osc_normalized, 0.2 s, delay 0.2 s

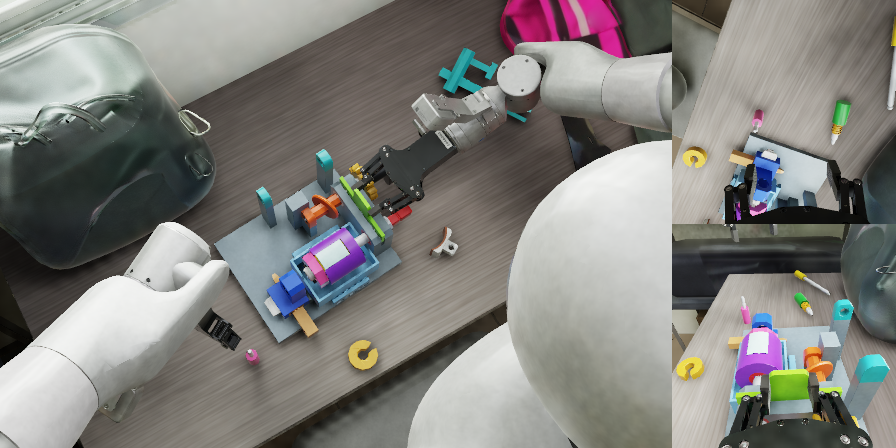R 382 -58 118, -5 96 -27, 100 5 0, 35. L 324 231 184, 0 0 -100, 88 48 0, 68. Camera 52 198 1220, 27 -16 -95, -51 -86 0

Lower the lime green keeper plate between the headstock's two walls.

[0.001, 0.004, -0.026, 0.000, 0.000, 0.000, 1.00, 0.000, 0.000, 0.000, 0.000, 0.000, 0.000, -0.93]
